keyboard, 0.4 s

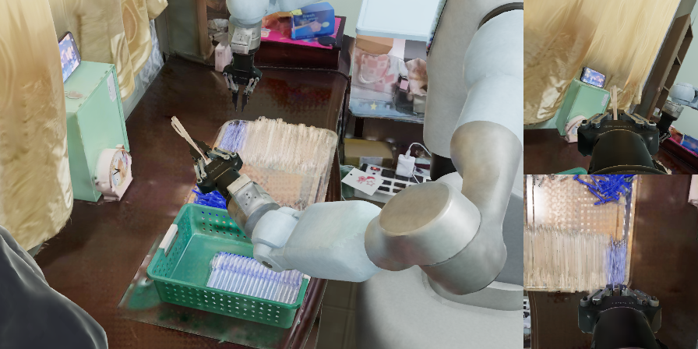R -55 876 1330, -9 100 4, -99 -9 14, 13. L -132 713 966, -56 -4 83, 78 -38 51, 9. Camera 954, 0 63 77, 100 0 0

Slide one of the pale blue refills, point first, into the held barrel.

R> d1 f14 w4 k2 e3 l2 L> x9
